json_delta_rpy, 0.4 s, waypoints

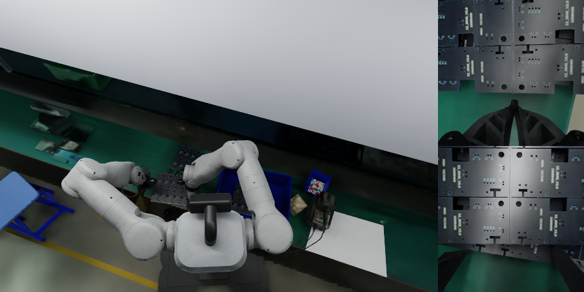R 307 114 30, 2 15 -99, 99 -15 0, 82. L 342 333 30, 12 -17 -98, -98 15 -14, 5. Camera -125 -15 1321, 48 -2 -88, -3 -100 1

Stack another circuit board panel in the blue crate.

{"right": {"position": {"x": 2.1, "y": 7.2, "z": -2.7}, "rotation": {"roll": 1.8, "pitch": -0.4, "yaw": 0.5}}, "left": {"position": {"x": -1.2, "y": -9.5, "z": -3.5}, "rotation": {"roll": -1.7, "pitch": 0.5, "yaw": -0.6}, "grip": 0.04}}
